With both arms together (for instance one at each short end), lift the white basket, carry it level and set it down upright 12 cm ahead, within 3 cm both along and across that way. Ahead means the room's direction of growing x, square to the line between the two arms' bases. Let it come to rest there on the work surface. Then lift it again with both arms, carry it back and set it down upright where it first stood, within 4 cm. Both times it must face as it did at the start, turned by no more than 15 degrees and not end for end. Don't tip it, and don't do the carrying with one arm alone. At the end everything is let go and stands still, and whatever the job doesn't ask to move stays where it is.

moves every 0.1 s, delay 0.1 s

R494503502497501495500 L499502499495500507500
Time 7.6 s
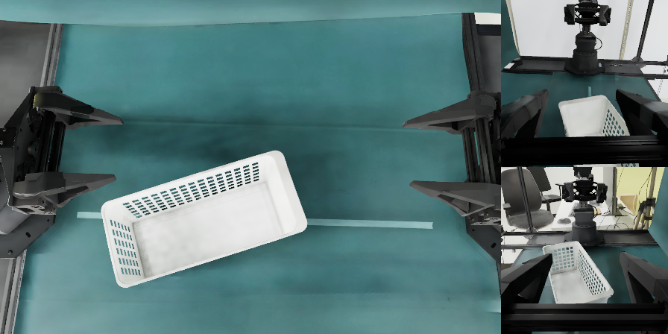C573 R546624293400494503503501600067 L459628296600499501501495400067

R488506504493501489500 L499505497490501514500
R483505505491502486500 L498503498487499516500
R482503506491503486500 L498499497486498516500
R483503507491504487500 L498501498487496516500
R484504507491504487500 L498501499488494516500
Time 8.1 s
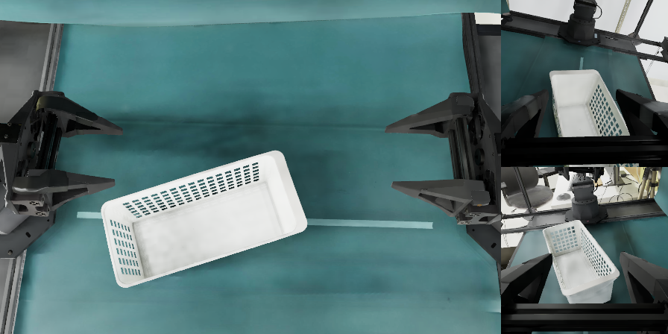C573 R540629294401516505507513599067 L457633296597525500507473404067

R484505506490505487500 L498503498490493516500
R485504506491506487500 L499504498492493516500
R485504505492507488500 L499504498492492515500
R485503505494507488500 L499505498490491515500
R485504502496506488500 L499503495490490515500
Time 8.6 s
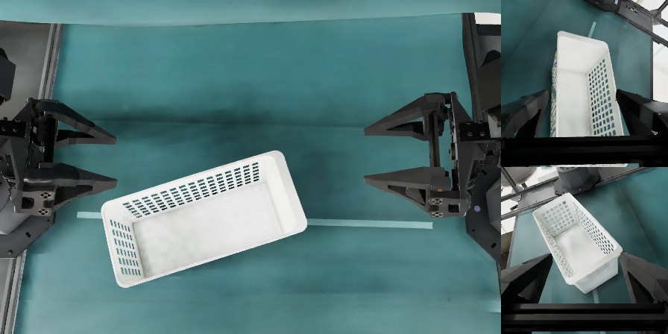C573 R534635297408538509520527594067 L456638295587549505528459413067

R485504501495506488500 L499504495491489515500
R485504500495507488500 L499504491491488514500
R485504500494508489500 L499504491492487513500
R486505499495509489500 L499505489494486513500
R486505499495510489500 L500505488494485513500
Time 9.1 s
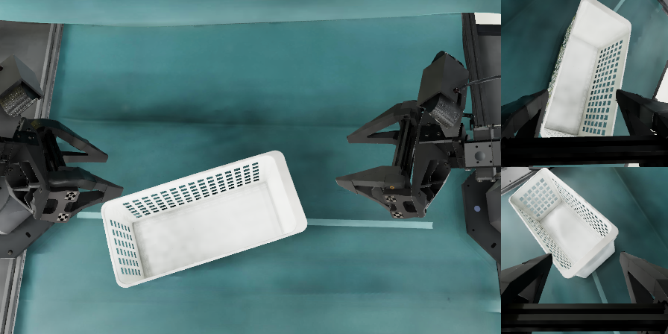C573 R528641297420558514538531587067 L454643292570570512556456430067

R486505497496510489500 L499506485496485513500
R486506497497510489500 L499505484496484512500
R487505497497511490500 L498505482498483511500
R487504497498511491500 L497506480499482511500
R487504496499512491500 L496507479500482510500
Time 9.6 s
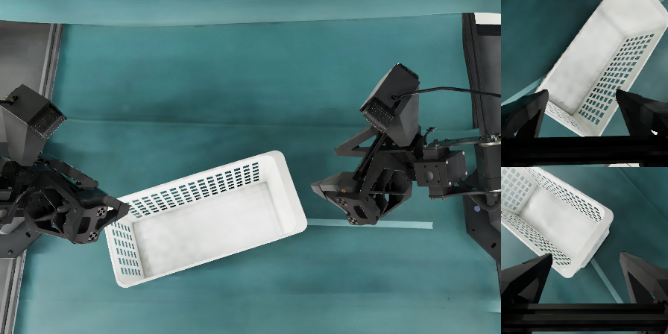C573 R524648296436574522559528576067 L452649285549584523581465453067

R487505495499512491500 L495508480501482509500
R487505495499513492500 L494510480502481509500
R488505496500513492500 L494510481503480508500
R489505497500513492500 L493510482503480508500
R490505497501514492500 L493510484503480508500
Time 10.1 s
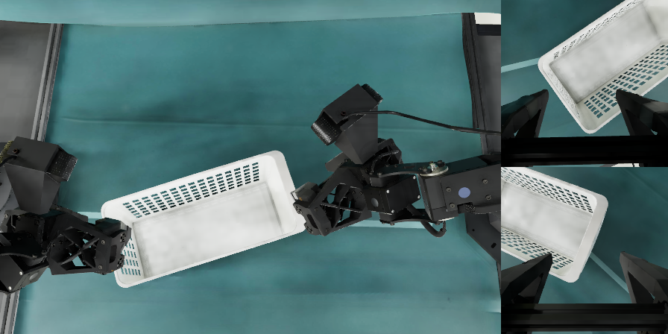C573 R519655293456584531577518561067 L449656277526589537596480481067

R490506498501514493500 L494511487502480508500
R491508497501514493500 L494511490502480508500
R492506499501513493500 L496510494501481508500
R493503500500511495500 L498507496500483506500
R494501501500509496500 L499504500500485505500
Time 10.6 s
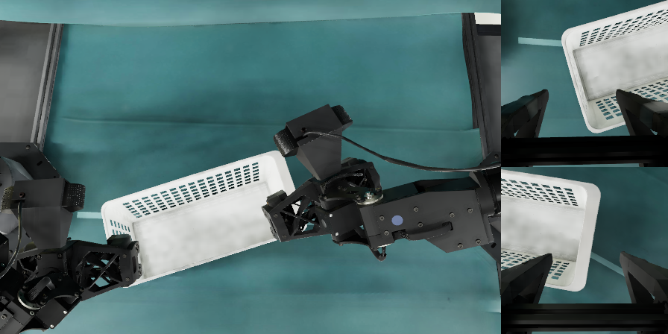C573 R517663292476589538590506543067 L446663272502590543599493510067

R495495501500506499500 L500500501500491502500
R496495502501505500500 L501498502500493502500
R496495503501506500500 L502498502499492502500
R496496504501507499500 L502499503499490502500
R496496504500507498500 L502500503499490502500
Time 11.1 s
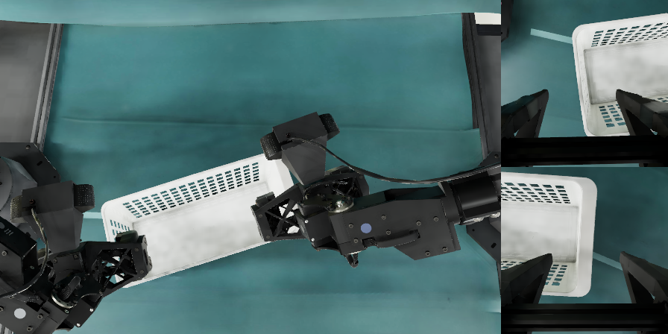C573 R516667292485591540594501535067 L446666272491590542597499523067

R496496504500506499500 L501499503499491502500
R497493504500504500500 L502497502499494501500
R497490505 L501495502499497500500
R498489506501502503500 L502494501
R498489506501501503500 L501494502
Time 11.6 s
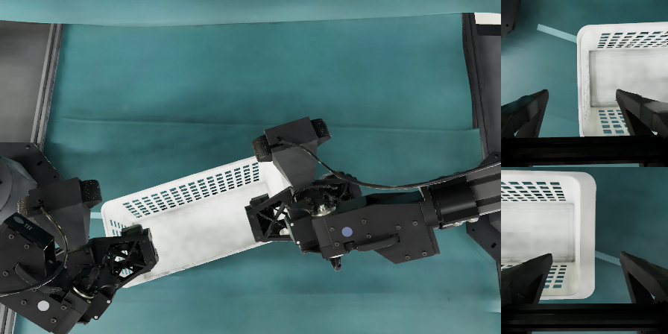C573 R515668291490591539595497531067 L446667273486590540595502530067

R498489505501501503500 L501494501
R498489505 L501493502
R498490503 L501494501
R499492501 L501495501
R500495500 L501497500
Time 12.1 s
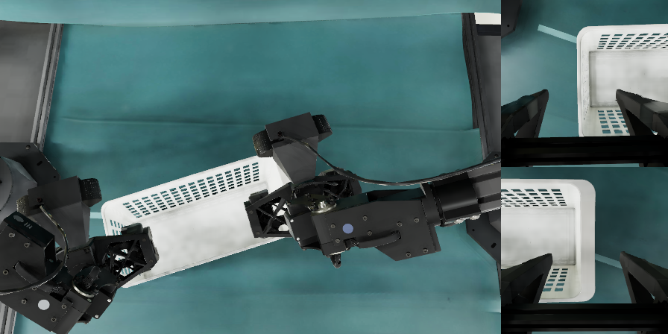C573 R515667293489591540595499530067 L446666273486590540595502531067

R500497500 L501498501
hold
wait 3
R497510504 L499509501
R495517507 L497516503
R495519509 L496518504
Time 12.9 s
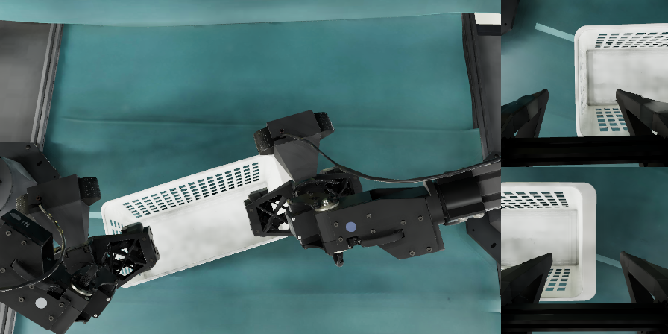C573 R513666293485590540595502530067 L447667273488591539595500530067

R499524507 L495519504
R502525505500500497500 L495520503
R503526503500499496500 L495520504502499502500
R504524503501500496500 L495518504502499502500
R504522502501500497500 L496516503
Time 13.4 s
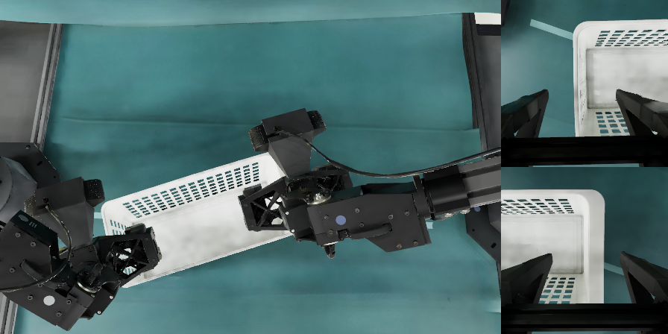C573 R512671295485590540595502530067 L447672273488591539595499531067

R504521502501500497483 L495515503502499503471
R504520502500500496483 L495515503502500502471
R505520501500500496490 L495515503501500502482
R505519501500500496500 L495513503
R505516502501500497500 L495511503502500503500
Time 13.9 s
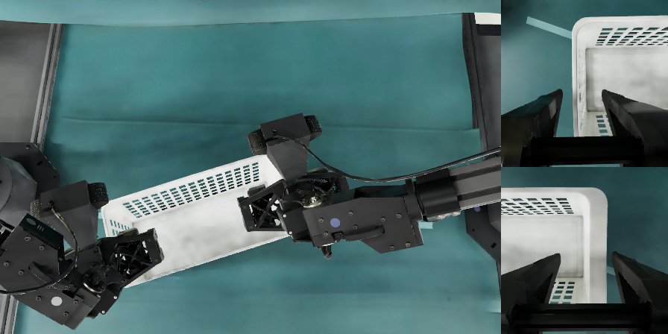C573 R511675295485590540595502530051 L447676273489591539595499530038

R506515501501500496500 L495508503502499502500
R506512501500500496500 L495507503502499502500
R506512501500500496500 L495506503
R505511500500500497500 L495506502
R505512501500500497500 L496505502
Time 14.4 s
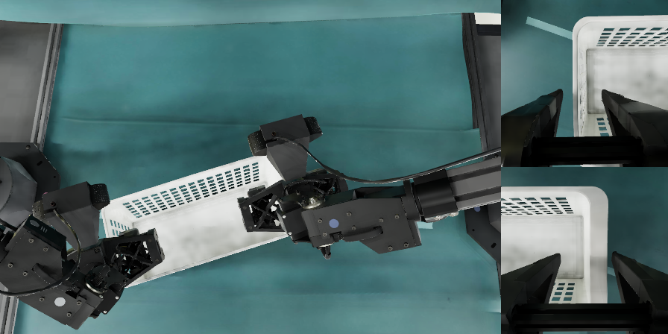C573 R512676295486590540595502530051 L446677274487591540595499531038

R503509500 L498503501
R502505500
R502502501
R501502501
hold
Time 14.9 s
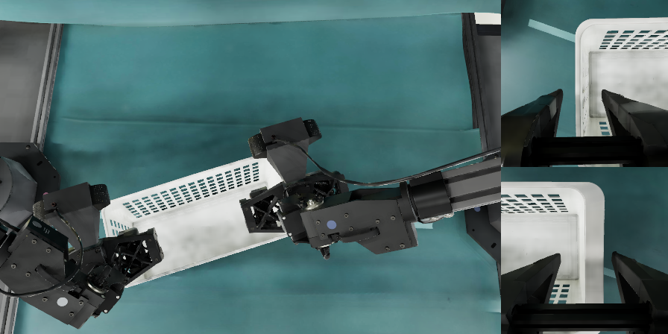C573 R513678296487591540595500530051 L446678274487590540595500531038

hold
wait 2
R500500500500500500460 L500500500500500500462
R500500500500500500460 L499500500500500501462
R500500500500500500462 L500499500500501500476
R499499499500499500481
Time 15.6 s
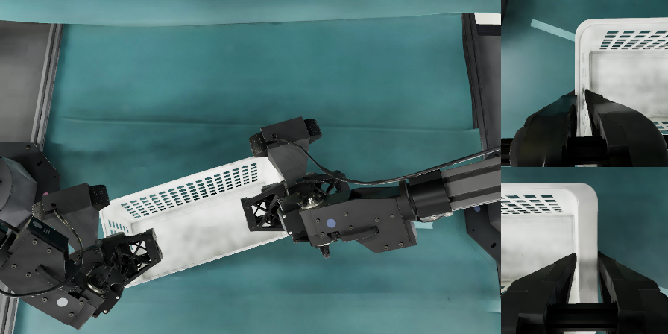C573 R513679296488591540596499529018 L445678274486590540595501532004

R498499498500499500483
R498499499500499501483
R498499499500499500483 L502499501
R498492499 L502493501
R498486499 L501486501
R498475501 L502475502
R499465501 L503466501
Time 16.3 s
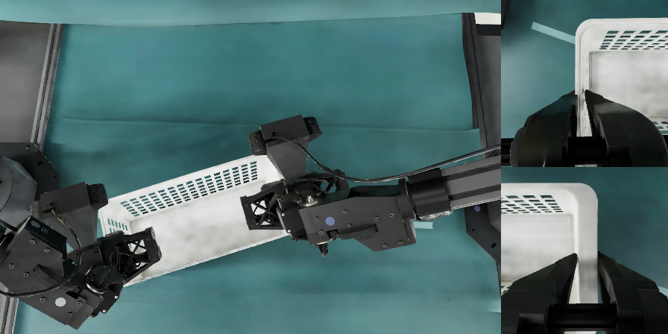C573 R513677297489591540596499529018 L445676275485590542595501531004

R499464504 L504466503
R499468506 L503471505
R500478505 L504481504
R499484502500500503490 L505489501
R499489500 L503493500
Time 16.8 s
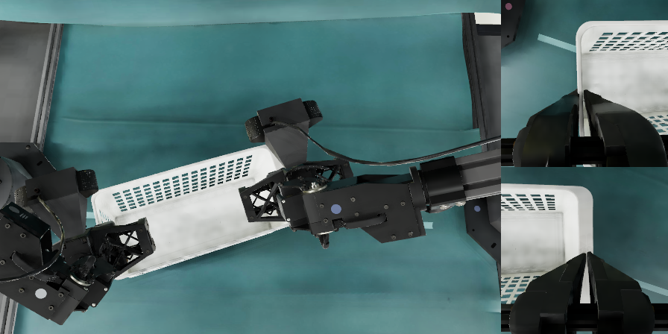C573 R513669298489591540595498531000 L445667277486590542595501530002

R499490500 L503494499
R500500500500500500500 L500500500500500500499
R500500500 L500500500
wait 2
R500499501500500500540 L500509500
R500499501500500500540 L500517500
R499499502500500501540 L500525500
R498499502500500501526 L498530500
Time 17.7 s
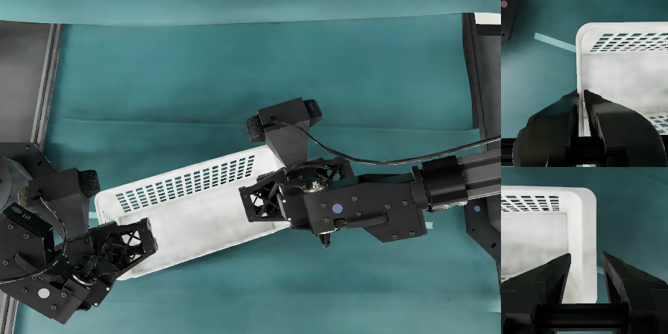C573 R513668298489591540595498531043 L446671277487590542595499531002

R499499503500500501512 L497529501
R499499504 L497526500
R498501504 L497519501
R499503504 L497515501
R499509504 L497513501
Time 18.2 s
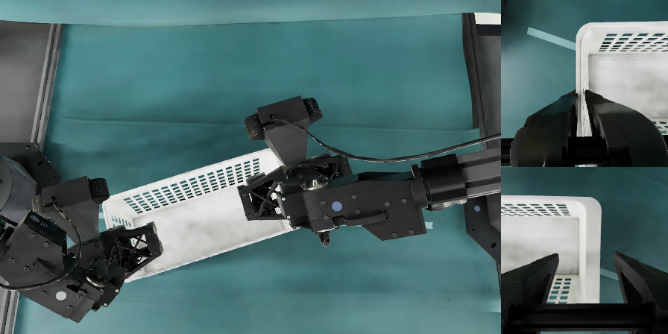C573 R512668298487591540595499531054 L446677277487590542595499531004

R500515503 L497514501
R502520502 L498513501
R502522502 L498513501
R503520502 L497513500
R503517503 L498512500500501501514
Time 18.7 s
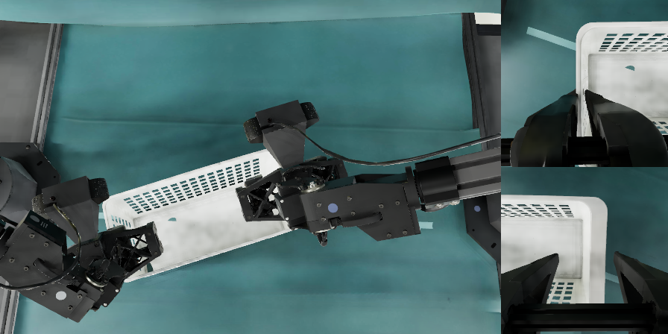C573 R511673299486591540595501532054 L446678277487590542595499531004

R503515502 L497511501500501502512
R504515503 L496508501500500502508
R504514502 L497502500
R504513502 L497500501500500501514
R504513502 L497499501500500501514
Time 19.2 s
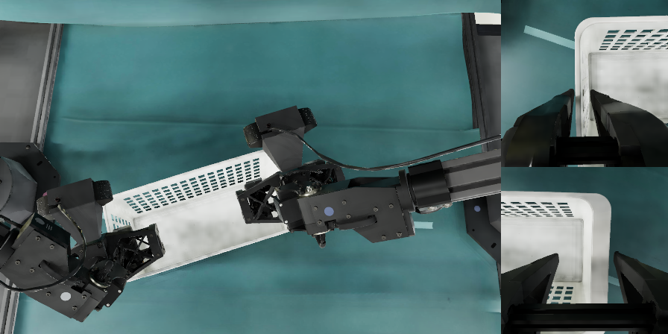C573 R511677299486591540595501532054 L446680276487590542595500530020

R504511502 L496499501500499502509
R504509502 L497499501
R504507503 L498500500
R504507502
R503505502
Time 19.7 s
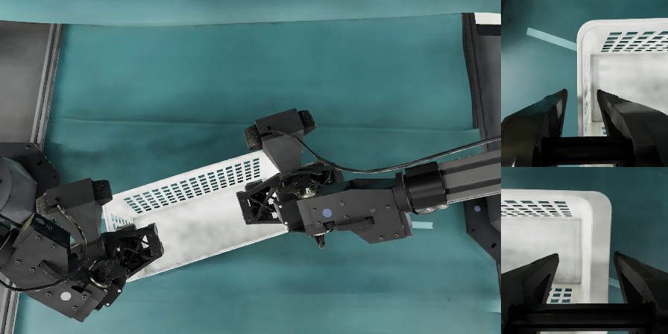C573 R512679299487591540595500532054 L445680277486590542595501530029

R502503502
hold
hold
hold
hold
R504500496500502501478 L502500499499500499491
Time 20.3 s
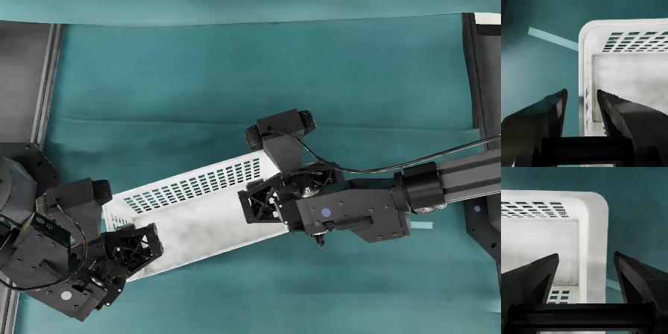C573 R512679299488591540595499531054 L445680277485590542595501531029

R508500492500503501478 L504500498498500499491
R507500492500501500460 L504499498498500498474
R502496492500499500465 L502499499499500499479
R500494494500499501479 L502500499500500499492
R500494496500499501483
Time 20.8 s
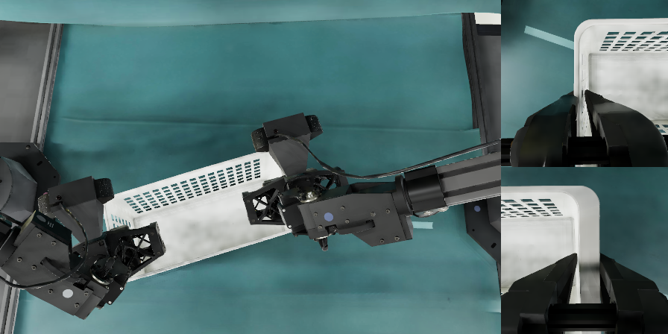C573 R514681299489591541596499527017 L446680277487590541595500531004

R499494496500498501483
R500494496500498500483
R500488496 L500493498
R499482497 L500487498
R498473499 L498476501
R498467501 L497470503
R497468503 L498471505
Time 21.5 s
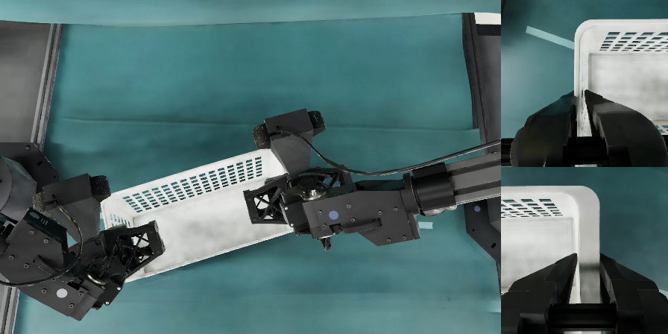C573 R515674298489591541596499528017 L447673277487590541595499531004

R497473506 L498476508
R497483505 L498486506
R498491503 L498494504
R498495501 L498498502
R498496501 L498499503
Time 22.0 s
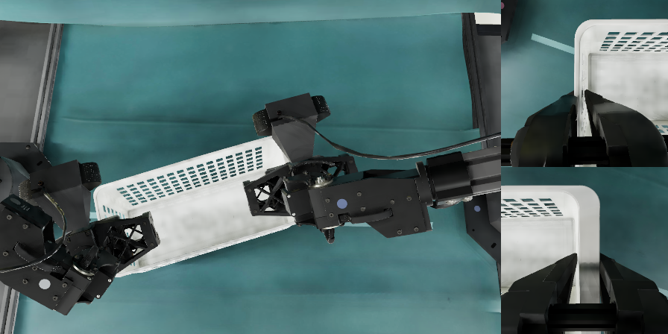C573 R515668300489591541596499528017 L447668278488591541595499531004

R498496501 L498499502
R498496501 L498499502
R498497500 L498500502
R498497499
R498498499
R499498500 L498501501
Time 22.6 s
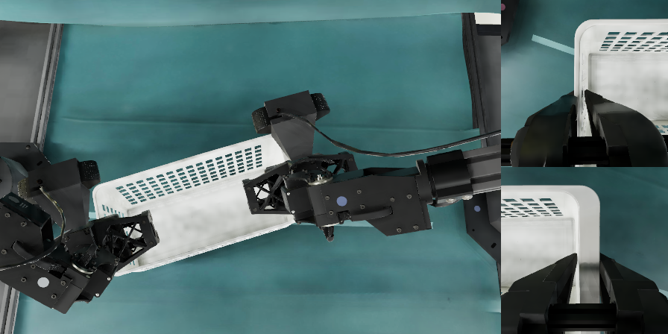C573 R514668300489591541596499528017 L446667278487591541595499531004

hold
R499498508 L499499510
R499496518 L499498519
R499497531 L500499531
R500500538 L499502539
R500501530 L500503531
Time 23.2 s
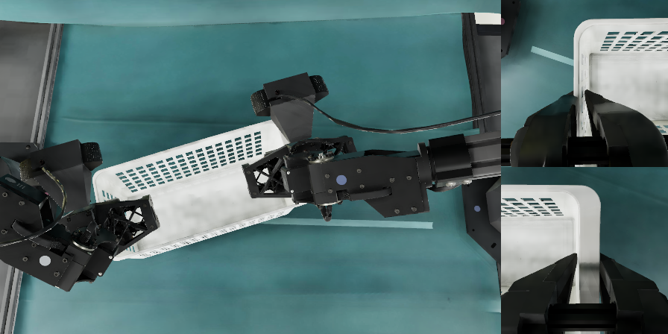C573 R514666309489591540596498529017 L446666287487591540595501531004

R501507530 L500509530
R501514531 L500515532
R501514528 L500515528
R501522524 L500521524
R500529520 L501526520
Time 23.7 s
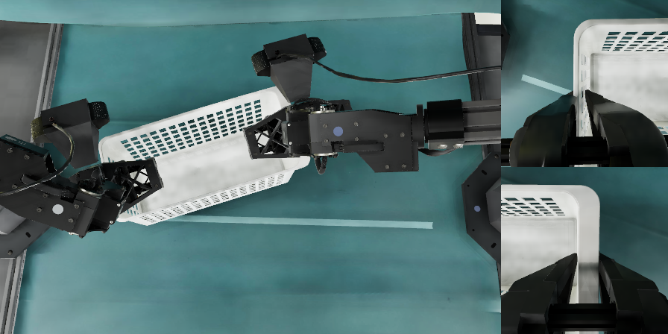C573 R514669321488591540595500530017 L446670299487591540595500531005

R500528516 L500523515
R501526511 L500523511
R501526507 L501522506
R501524506 L501521505
R500521504 L501517504
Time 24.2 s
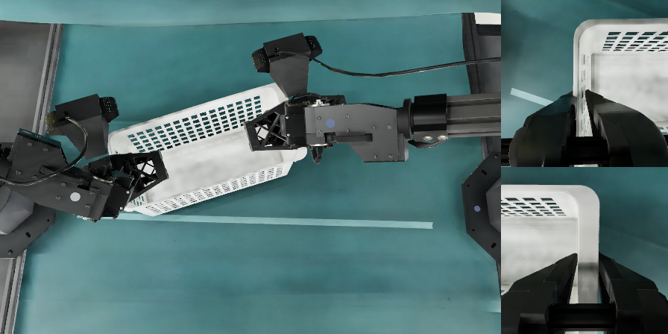C573 R514677325488591540595499530017 L446679303486591540595500532005

R501520503 L501515502
R500516501 L501512501
R500515501 L501511501
R500515501 L501510501
R500513501 L500509501
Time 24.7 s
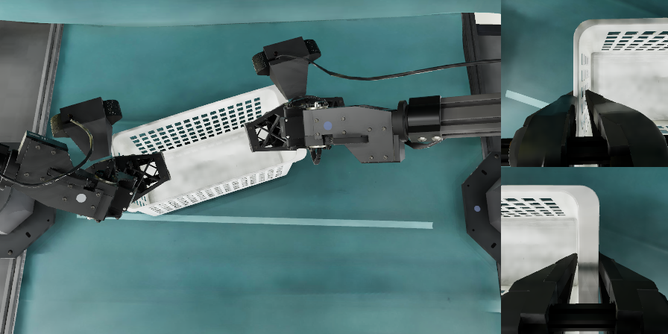C573 R514679326488591541595499530017 L447680303487591540595500531005

R500510499500501500514 L500506502501501500514
R500507500500501500512 L500502501501500500511
R500504499500501500522 L500498501501500500519
R501502499499502500513 L501494501500499499512
R501502500499502500508 L503495500500499498507
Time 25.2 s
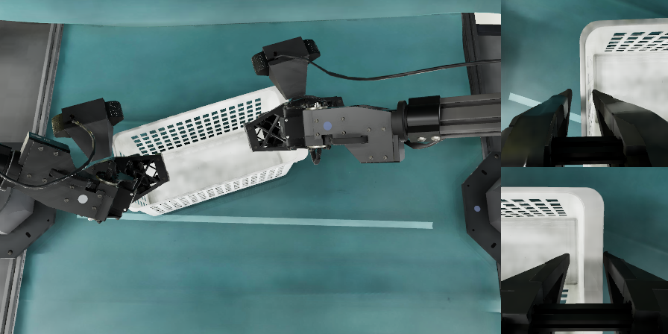C573 R514679326487590541595499531039 L445681304484590540595503530026

R500502500 L505496501501499497500
R500502500 L506497500501499496500
R499502500500503501500 L507497500501499496500
R499502500500503501500 L507497500500499496500
R499503500 L507497500500499496500
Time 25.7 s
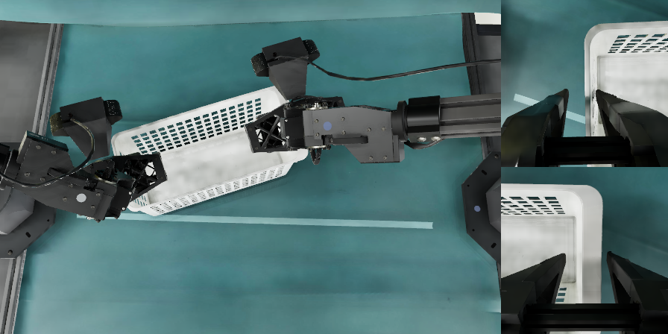C573 R514679326488591541595499531040 L445680304484590540595504530026

R500503501 L507498500500499496500
R499502501 L505499500
R500502501 L503499500
R500502500
R500502500
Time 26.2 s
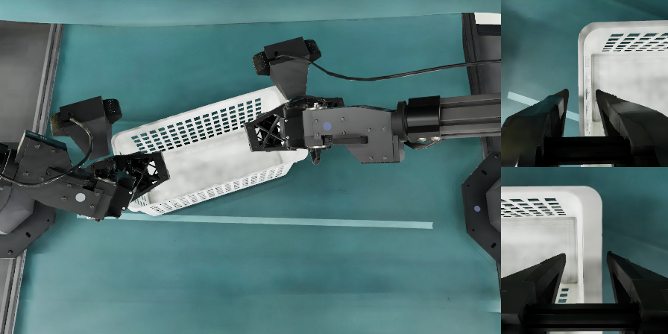C573 R514679326488590541596500529040 L446680304486591540595501531026

R500502500
R500502500
R500502500
hold
hold
hold
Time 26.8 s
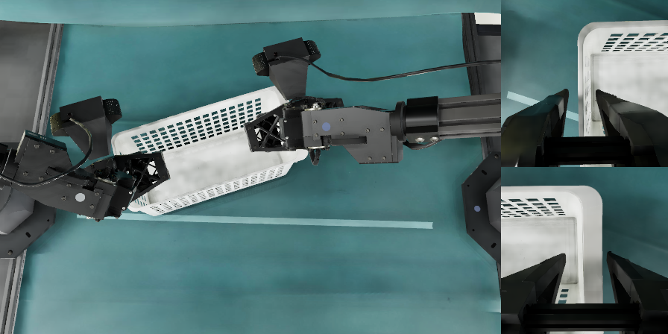C573 R514680326488590541596499529040 L446680304487591540595500531026

hold
R501500500500500500460 L500500500500500500473
R501500500500500500460 L500500501500500500473
R501500500500500500473 L500500500500501500486
R500500500500500500483
R500500500500500500483
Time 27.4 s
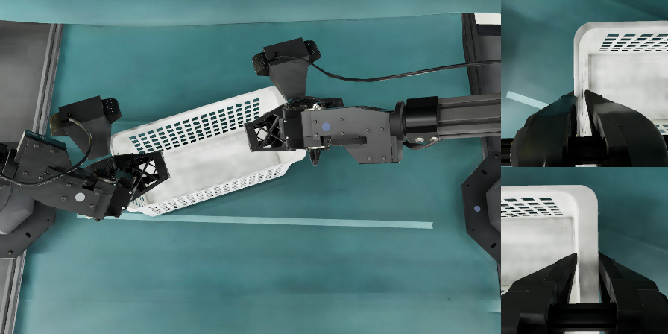C573 R514680326488590541596499529017 L446680304487591540595500532004

R500500500500500500483
R500493500 L500494500
R500487499 L500487500
R500476499 L500476498
R500465498 L500469496
R500466495 L501471493
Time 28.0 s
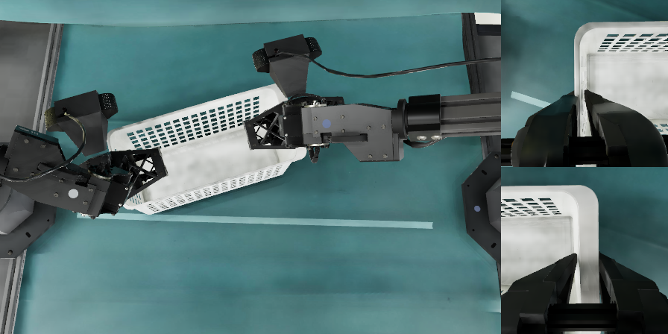C573 R514675326489591541596499528018 L446673304487591540595500531003

R499470492 L500477490
R499480493 L500487491
R499487495 L500494493
R499491497 L500498496
R499492498 L500499496
